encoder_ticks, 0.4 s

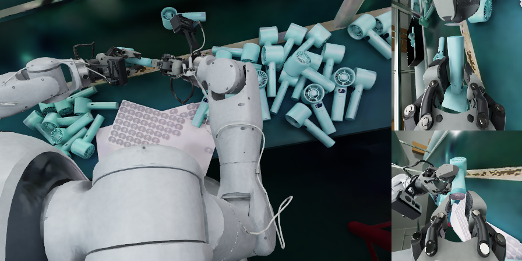R joints -96 -72 100 -103 -12 -14 63, 385 -171 161, 53 78 -35, 20 -51 -83, 26. L joints 27 -67 4 -80 87 -8 1, 424 -105 132, 29 -82 -50, -70 17 -69, 25. Camera 12 -343 800, 24 14 -96, -15 -97 -18
961,1225,3188,879,1913,1893,2766,26,2352,1283,2098,1135,3043,1958,2054,25

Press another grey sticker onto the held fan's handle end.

972,1217,3175,888,1900,1896,2758,24,2352,1283,2098,1135,3043,1958,2054,10
